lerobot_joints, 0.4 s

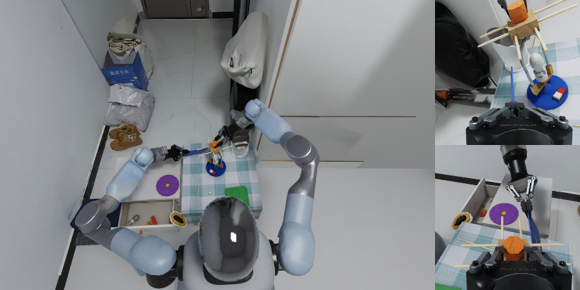R joints 41 72 -94 47 74 5 -73, 595 17 275, -18 68 -71, 97 24 -1, 32. L joints 0 -33 39 -80 -30 0 43, 611 165 186, 40 -70 -59, -90 -20 -38, 3. Camera -81 20 1327, 54 -1 -84, -5 -100 -2
{"right_j1.pos": 40.9, "right_j2.pos": 72.1, "right_j3.pos": -93.8, "right_j4.pos": 47.1, "right_j5.pos": 74.2, "right_j6.pos": 4.8, "right_j7.pos": -73.0, "right_grip.pos": 31, "left_j1.pos": 0.5, "left_j2.pos": -33.4, "left_j3.pos": 39.3, "left_j4.pos": -80.1, "left_j5.pos": -30.5, "left_j6.pos": 0.1, "left_j7.pos": 43.4, "left_grip.pos": 3}

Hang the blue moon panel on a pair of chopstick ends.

{"right_j1.pos": 40.9, "right_j2.pos": 72.1, "right_j3.pos": -93.8, "right_j4.pos": 47.1, "right_j5.pos": 74.2, "right_j6.pos": 4.8, "right_j7.pos": -73.0, "right_grip.pos": 0, "left_j1.pos": -6.2, "left_j2.pos": -44.7, "left_j3.pos": 38.0, "left_j4.pos": -61.8, "left_j5.pos": -37.2, "left_j6.pos": 2.3, "left_j7.pos": 56.5, "left_grip.pos": 0}
